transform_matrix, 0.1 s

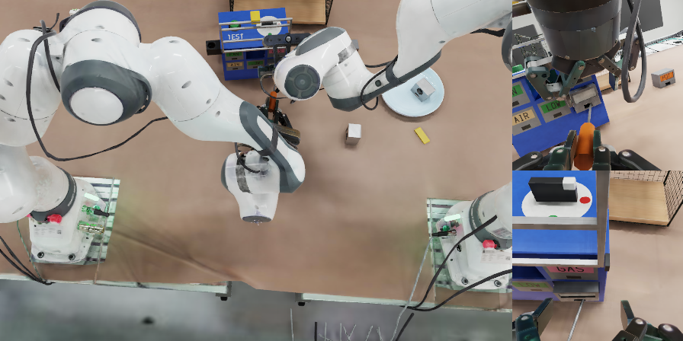R 403 -15 85, 62 7 -78, 14 -99 2, 74. L 298 9 72, 98 -5 -19, -10 -96 -27, 18. Camera -250 19 1061, 34 2 -94, 6 -100 0
right matrix: 0.770 0.135 0.623 0.403 0.115 -0.991 0.073 -0.015 0.627 0.015 -0.779 0.085; gripper: 0.074
left matrix: 0.163 -0.104 0.981 0.298 -0.282 -0.958 -0.055 0.009 0.945 -0.268 -0.186 0.072; gripper: 0.018

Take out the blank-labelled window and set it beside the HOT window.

right matrix: 0.758 0.139 0.637 0.409 0.106 -0.990 0.091 -0.004 0.643 -0.001 -0.765 0.078
left matrix: 0.159 -0.083 0.984 0.294 -0.269 -0.963 -0.038 0.011 0.950 -0.258 -0.175 0.072; gripper: 0.000
